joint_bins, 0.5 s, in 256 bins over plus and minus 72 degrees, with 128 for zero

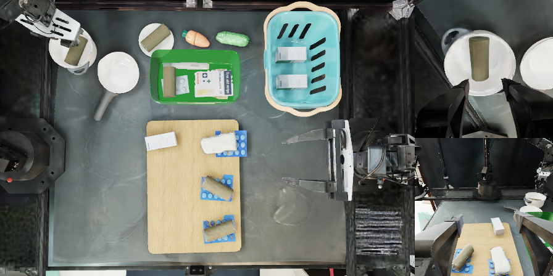R joints 2 -56 70 1 -14 -1, -7 -173 292, -3 100 0, 100 3 1, 63. L joints 64 -2 27 1 65 -5, 291 334 106, 0 0 -100, -35 -94 0, 41. Camera 16 -9 868, 4 -2 -100, 0 -100 2

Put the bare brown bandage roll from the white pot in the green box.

128 128 128 128 128 128 255 130 128 128 128 128 130 166
